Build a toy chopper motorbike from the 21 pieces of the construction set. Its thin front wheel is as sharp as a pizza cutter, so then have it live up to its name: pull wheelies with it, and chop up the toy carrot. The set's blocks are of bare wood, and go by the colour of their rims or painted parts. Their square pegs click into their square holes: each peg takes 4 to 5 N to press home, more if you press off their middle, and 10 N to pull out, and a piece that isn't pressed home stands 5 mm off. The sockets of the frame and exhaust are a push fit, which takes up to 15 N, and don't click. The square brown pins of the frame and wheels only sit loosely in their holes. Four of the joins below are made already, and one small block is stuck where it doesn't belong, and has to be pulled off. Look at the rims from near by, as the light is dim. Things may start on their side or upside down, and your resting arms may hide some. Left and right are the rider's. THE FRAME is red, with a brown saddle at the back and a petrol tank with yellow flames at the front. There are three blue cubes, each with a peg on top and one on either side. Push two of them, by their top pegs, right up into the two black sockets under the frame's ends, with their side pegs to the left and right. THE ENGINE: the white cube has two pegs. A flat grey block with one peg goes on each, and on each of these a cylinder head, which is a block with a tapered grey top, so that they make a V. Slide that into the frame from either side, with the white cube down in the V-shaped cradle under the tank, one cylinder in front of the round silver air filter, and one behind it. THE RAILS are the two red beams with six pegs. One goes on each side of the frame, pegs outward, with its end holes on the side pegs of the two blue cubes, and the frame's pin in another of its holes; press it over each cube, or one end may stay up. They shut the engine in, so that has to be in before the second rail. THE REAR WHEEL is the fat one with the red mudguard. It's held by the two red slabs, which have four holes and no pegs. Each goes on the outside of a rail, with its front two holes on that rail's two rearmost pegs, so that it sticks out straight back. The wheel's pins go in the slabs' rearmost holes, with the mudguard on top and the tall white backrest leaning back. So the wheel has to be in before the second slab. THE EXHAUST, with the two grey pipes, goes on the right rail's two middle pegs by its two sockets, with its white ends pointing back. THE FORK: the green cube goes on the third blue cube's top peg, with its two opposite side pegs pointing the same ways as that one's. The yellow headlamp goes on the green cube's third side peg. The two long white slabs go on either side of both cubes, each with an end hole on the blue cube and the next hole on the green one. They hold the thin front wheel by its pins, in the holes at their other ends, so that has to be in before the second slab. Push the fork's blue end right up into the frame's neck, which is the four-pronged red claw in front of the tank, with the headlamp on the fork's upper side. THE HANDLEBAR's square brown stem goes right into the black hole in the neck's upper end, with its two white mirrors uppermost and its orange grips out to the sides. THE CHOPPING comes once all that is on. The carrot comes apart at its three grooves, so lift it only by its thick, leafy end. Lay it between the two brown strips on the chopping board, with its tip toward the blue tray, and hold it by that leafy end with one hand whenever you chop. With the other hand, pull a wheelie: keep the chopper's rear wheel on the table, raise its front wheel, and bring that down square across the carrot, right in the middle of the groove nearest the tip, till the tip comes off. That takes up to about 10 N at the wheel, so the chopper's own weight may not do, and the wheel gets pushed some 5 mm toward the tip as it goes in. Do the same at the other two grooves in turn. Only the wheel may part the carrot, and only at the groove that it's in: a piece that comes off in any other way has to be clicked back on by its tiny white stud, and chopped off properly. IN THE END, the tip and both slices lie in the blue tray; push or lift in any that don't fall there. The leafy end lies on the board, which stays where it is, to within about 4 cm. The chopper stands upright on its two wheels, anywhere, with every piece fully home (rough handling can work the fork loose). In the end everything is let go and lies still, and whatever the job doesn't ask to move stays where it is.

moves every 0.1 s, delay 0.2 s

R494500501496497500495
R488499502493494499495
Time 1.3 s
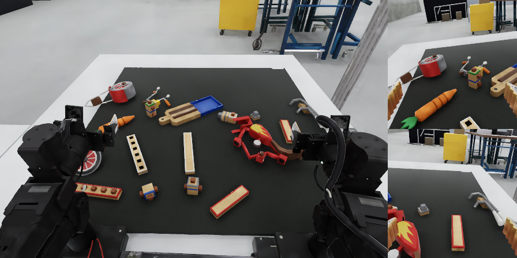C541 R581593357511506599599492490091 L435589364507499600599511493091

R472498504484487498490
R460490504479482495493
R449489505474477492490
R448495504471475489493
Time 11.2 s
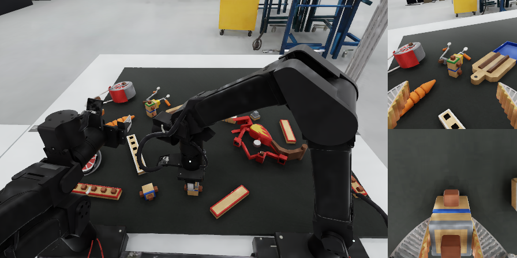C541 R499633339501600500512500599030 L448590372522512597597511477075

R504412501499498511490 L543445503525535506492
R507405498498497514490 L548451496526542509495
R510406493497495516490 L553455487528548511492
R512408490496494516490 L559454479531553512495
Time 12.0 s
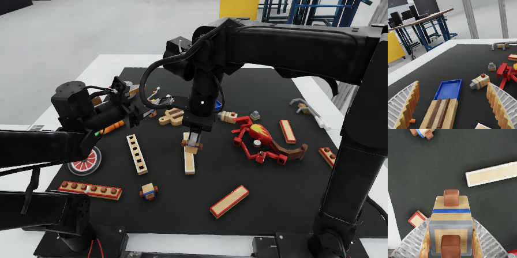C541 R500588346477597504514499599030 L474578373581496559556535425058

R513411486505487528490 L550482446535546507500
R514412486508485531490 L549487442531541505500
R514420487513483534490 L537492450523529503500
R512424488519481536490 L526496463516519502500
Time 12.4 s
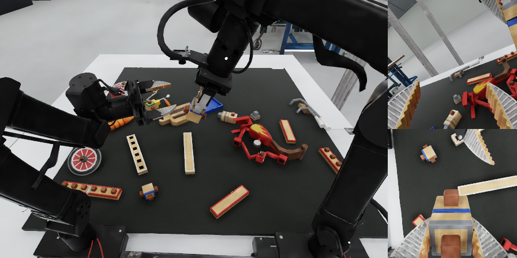C541 R504565348456590508510497599030 L489575361599491514516559421058

R509443489524479536490 L513497481510510501500
R505458492530478536490 L506496491506505500500
R501478497533479534490 L503496496504503500500
R497486501538479533490 L502496497503502500500
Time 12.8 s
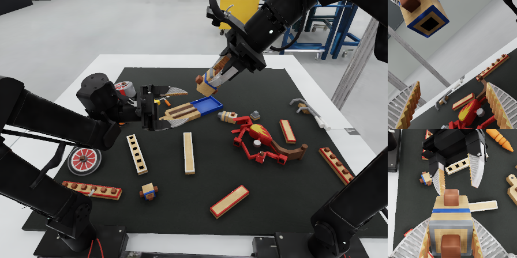C541 R512553348433573514504484599030 L495575353600492499505568427058

R495496503541480530490 L502496497503502500500
R495501505543480528490 L502496497502502500500
R495505504542482525490 L502496497502502500500
R495507503542483522490 L502496497502503500500
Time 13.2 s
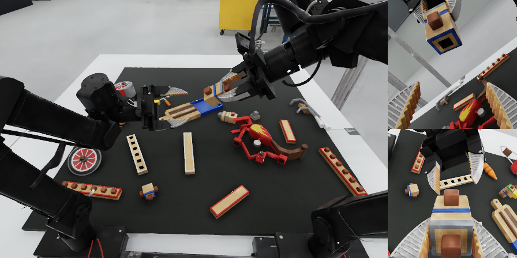C541 R515564349418553521499463593030 L495575353600492499505568427058

R494498500537485519490 L502496497502503500500
R494487498533487516490 L502496497502502500500
R494473498527490513490 L502496497
R495469495521491510490 L502496497
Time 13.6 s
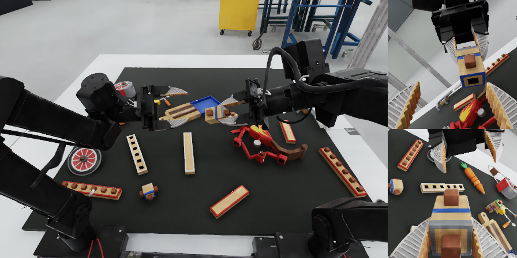C541 R516578351411538524498444583030 L495575353600492498505569427058

R495469494517492508490 L502497497
R496473493513493506490 L502497497
R497476492511494505490 L502497497
R497477492510494505490 L502497497
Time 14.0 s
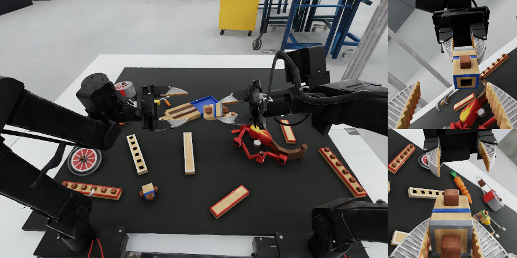C541 R515576352409532525499436577030 L495575353600492498505569428058

R497477492510494505490 L502497497
R497477492510494505490 L502497497
R497477492510494505490 L502497498
R497477492510494505490 L501497499
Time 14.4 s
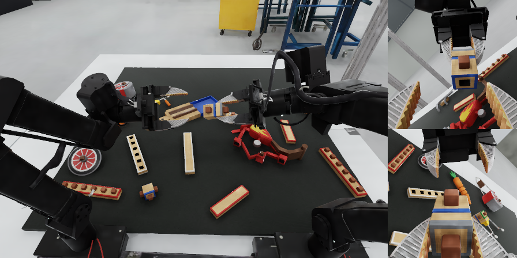C541 R515576352409532525499436577030 L495575352600492498504569428058

R497477492510494505490 L501497500
R498479493509495505490 L500497500
R499484496507497504490 L501497500
R499490498504498502490 L501497500
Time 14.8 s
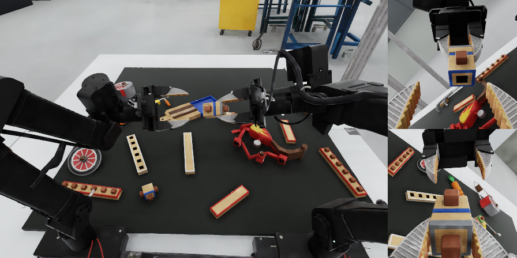C541 R515573350407529524498433574030 L496575352600492497504569428058

R500494500 L501497500
R500496500 L500497500
R500496501 L500497500
R500496501 L500497500
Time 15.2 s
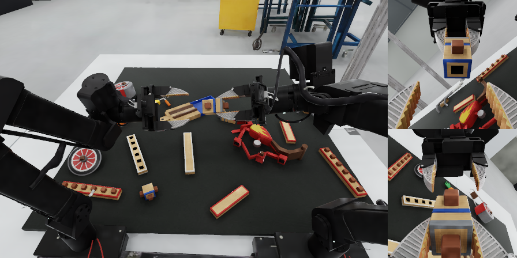C541 R515571349406526522497430571030 L496575352600492497504570428058

R500496501 L500497500
R500496501 L500497500
R500496501 L500497500
R500496501 L500497500
R500496501
R500497501
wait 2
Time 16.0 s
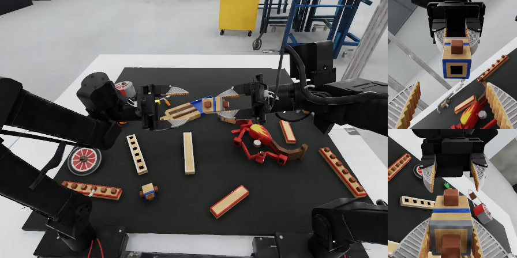C541 R515570350406526523498429571030 L496574352600492497504570429058

hold
hold
hold
L508499499500501500500
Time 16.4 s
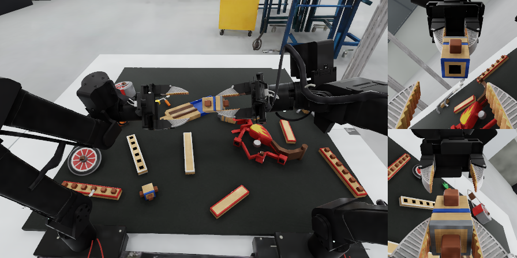C541 R515570350406526523498429570030 L496574352600492497503570428058

L515497497501502500500
L521497496501502499500
L521498500
L517501505
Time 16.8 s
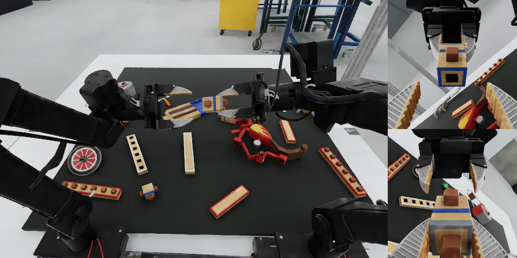C541 R515570350406526523498429570030 L499573349599492490499571430058

L515503510499495500500
L513505511498495500500
L513505511498495500500
L511506511497495500500
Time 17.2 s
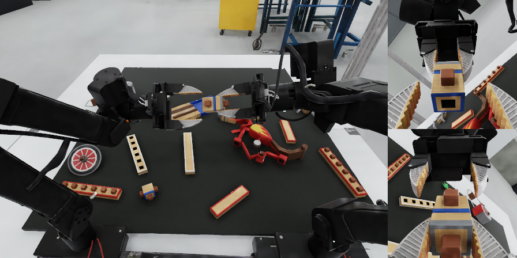C541 R515570350406526523498429570030 L504571347599491488499572431058

L511505511498495500500
L511505511498495501500
L511504510498495501500
L509505510498495501500
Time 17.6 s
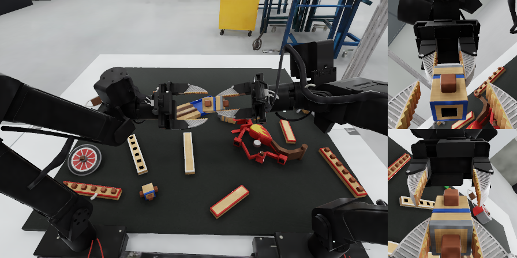C541 R515570350406526523498429571030 L507571347599491488499572430058

L506506510498495500500
L503507510498495500500
L503506510498495500500
L502505509498496500500
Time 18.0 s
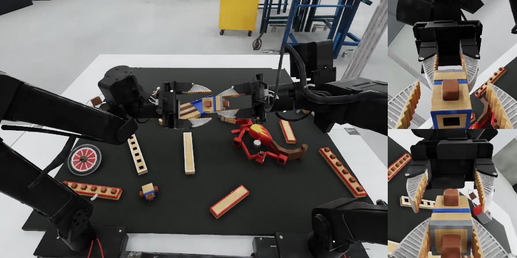C541 R515570350406526523498429571030 L509571348599491489499572430058

L502505508498496500500
L502505508498496500500
L502505508498496500500
L502505508499496500500
L502505508499496500500
L502505508498496500500
L502505508498496500500
L502505508498496500500
L502505508499496500500
L502505508499496500500
L502504507499497500500
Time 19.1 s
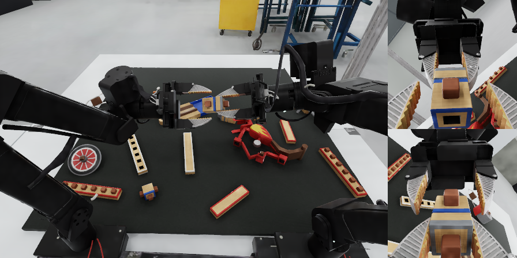C541 R515570350406526523498429571030 L509571348599491490499571430058

L502504506499497500500
L502504505
L501503505
L501503505
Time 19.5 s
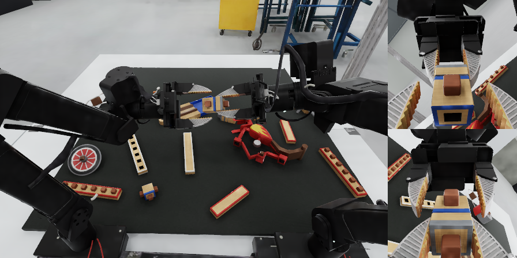C541 R515570350406526523498429571030 L509572349599491491500571430058

L501503505
L501503505
L501503505
L501503504
L501502503
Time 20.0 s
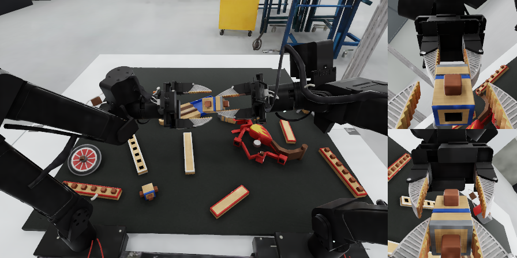C541 R515570350406526523498429571030 L509572349599491492500571429058

hold
hold
hold
hold
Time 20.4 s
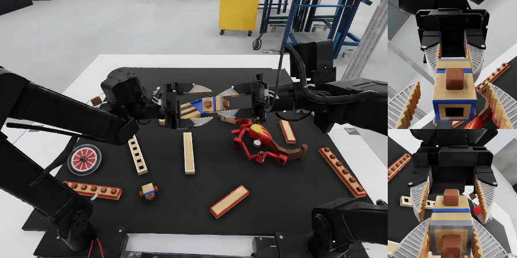C541 R515570350406526523498429571030 L509572350599491493501570429058

L500500499501500500460
L500500499501500500460
L500500499501500500462
L500500499501501500471
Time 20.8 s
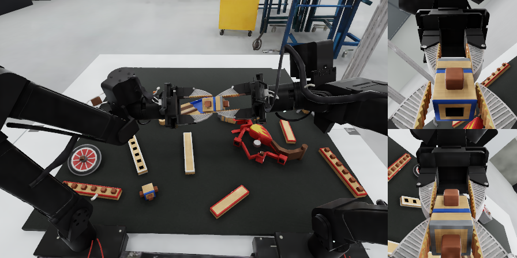C541 R515570350406526523498429571030 L509572350599491494502570429031

L500500498500501500471
L500500499500501500471
hold
hold
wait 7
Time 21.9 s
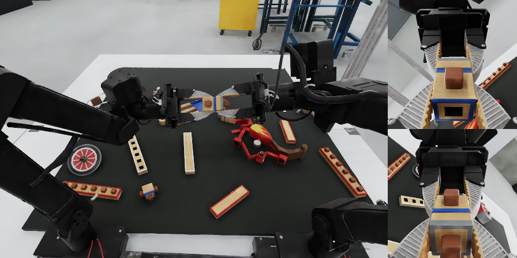C541 R515570350406526523498429571030 L509572350599491494502570429031

hold
R503500499 L497501499
R505499499 L494501500
R507499498 L492502501
R510498498 L491503501
R512498498 L489504502
R514497498 L486505503
R516497499 L484506504
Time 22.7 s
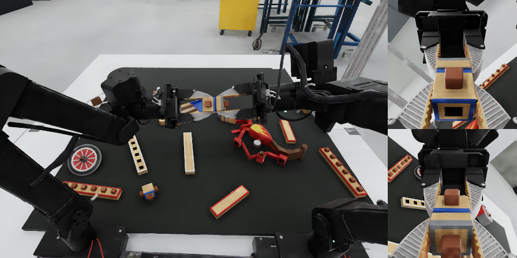C541 R515569349406525521497429570030 L509572349599491492501571429031

R518497499 L481507505
R520497499500504500490 L478508507
R522497499499504500490 L476509508499498501490
R522497499499504499490 L476510508498497502490
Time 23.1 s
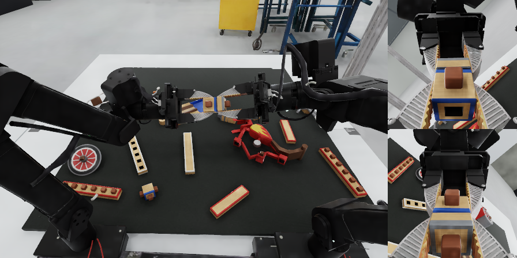C541 R515569348405525519495429570030 L510572349599490490500572430031

R521497500499505499490 L476510509498497502490
R521498502499506499490 L475510510497496502490
R520499503498507499490 L475511511497496503490
R520499503498507499490 L475512512497495503490
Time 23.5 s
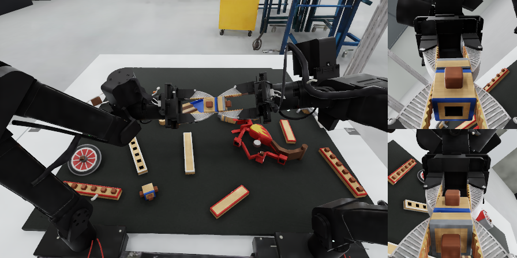C541 R516568347405525517494428569030 L510571348599489488500573431031

R520500503498507499490 L475512512497495503490
R520500503498507499490 L475512512497495503490
R520500503498507499490 L475512512497495503490
R500500500500500500490 L500500500500500500490
hold
R500500501 L500500501
hold
R504500500 L496501502
R506499499 L493502503
R506499499 L494502502
R509498498 L491503503
R511497498 L488503504
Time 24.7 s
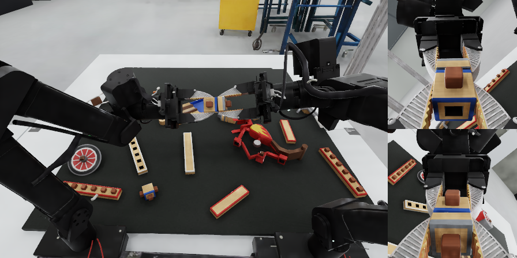C541 R516568347405525517494428569030 L510571348599489488500573432031

R511497498 L488503503
R510498498 L488504503
R510498497 L488504503
R510498497 L488504503
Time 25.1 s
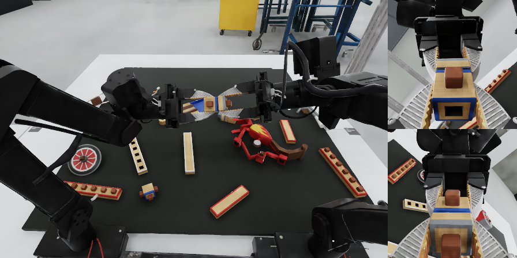C541 R516568347405525517493427568030 L510571348599488488501573432031

R510498497 L488504503
R510498497 L488504503
R510498497 L488504503
R510498498 L488504503
R510498497 L488504503
R513498497 L485505504
R516497496 L482506504
R515497496 L482506504
R517497496 L479507505
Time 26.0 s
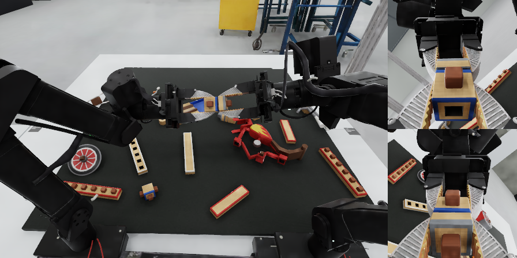C541 R516568347405525517493427568030 L510571348598488488501574432031

R520497496 L476509507498499502490
R520498497498502500490 L476510507498499503490
R519498497498503500490 L476510507497499503490
R519499498497504500490 L476510508497498503490
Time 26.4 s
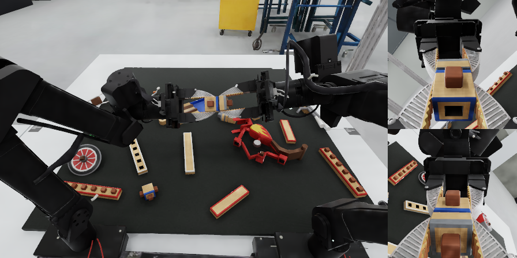C541 R516567346404525514491426567031 L511570347598486486501574433031

R518499498497504500490 L476511508497498503490
R518499499497505500490 L476511509497497503490
R519500499497505500490 L476511509497497503490
R518500499497505500490 L476512509496497504490
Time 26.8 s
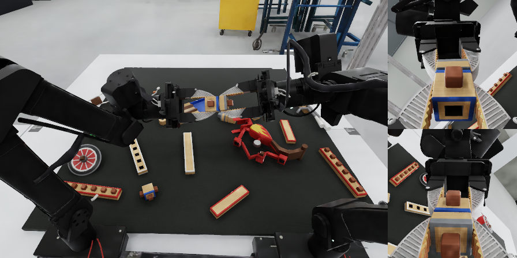C541 R516567346404525513490426567031 L510570347598486485501575434031

R518500499497505500490 L476512509496497504490
R518500499497505500490 L476512509496497504490
R518500499497505500490 L500500500500500500490
R518500499497505500490
R518500499497505500490 L499500501
R513499500499505499490 L495500501
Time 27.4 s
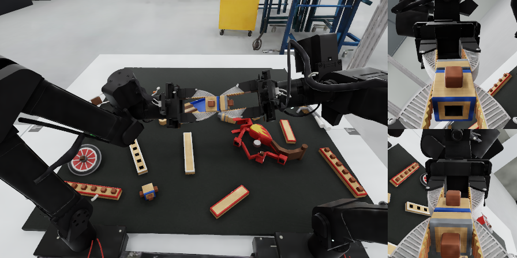C541 R518567346404524514491427568031 L512570347598486485500574433031

R511499500499505499490 L494500502
R511499500499505499490 L494499502
R510499501499505499490 L495500502
R510499501499504499490 L496500502
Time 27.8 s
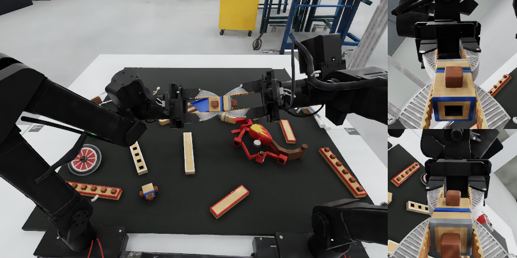C541 R519567346404524514491427568031 L513570347598486485500574432031

R510500501499504500490 L496500502
R509500501499504500490 L497500502
R509500501499504500490 L497501502
R508501501499504499490 L498501502
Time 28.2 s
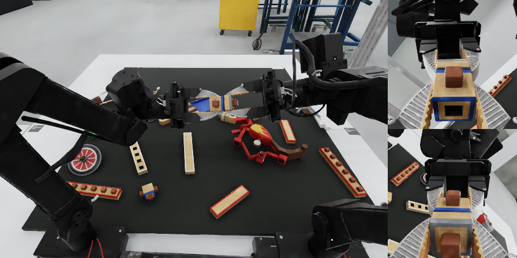C541 R519567346404524514492427568031 L513570347598486485500574432031

R508501500499504499490 L498501502
R508500500499504499490 L498501502
R507500500499504499490 L498500502
R507500501499504499490 L497501502
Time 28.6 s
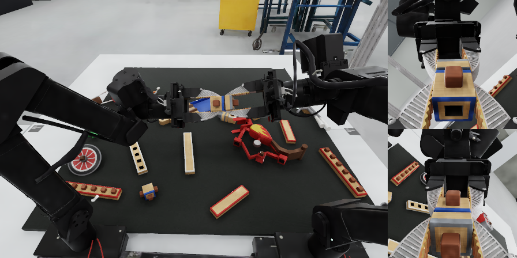C541 R520567346404524514492427568031 L514570347598486485500574432031

R507501501499504499490 L497501502
R507501501499504499490 L497501502
R507500501499504499490 L497501502
R507501501499504499490 L497501502
R507500501499504499490 L497501502
R507501501499504499490 L497501502
R507501501499504499490 L497501502
R507499500500503500490 L496502505500497501490
R507498500501503500490 L496504508499496501490
R507497500501503500490 L496506510498495502490
R508495500502503500490 L495508512497494502490
R508494500502503501490 L494510514496493503490
R508493499503503501490 L494511517495492503490
R507493499502503501490 L494511516495492503490
R502494495502500501490 L496512514494493503490
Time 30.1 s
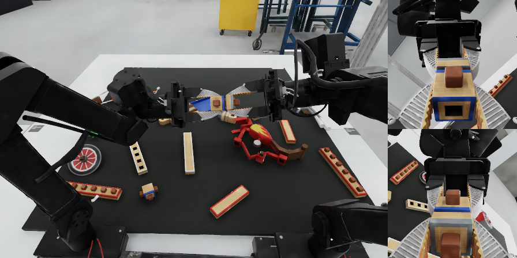C541 R521567347404524516493427568031 L513570348598486486501574432031

R502494496 L496512515493492503490
R502495497 L495512515494492503490
R502495496 L495510513494493502490
R502497496 L496510511495494502490
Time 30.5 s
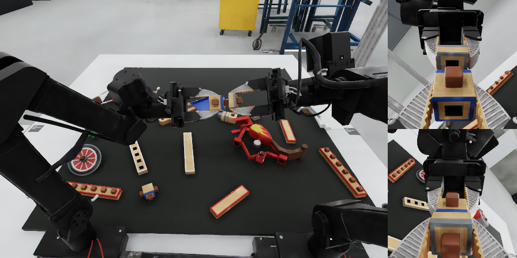C541 R521565347405524518494426567031 L513571350599487489502572431031

R502497496 L496509509496495502490
R502497496 L496508509496495502490
R502497496 L496508508496495502490
R502497497 L496508508496495502490
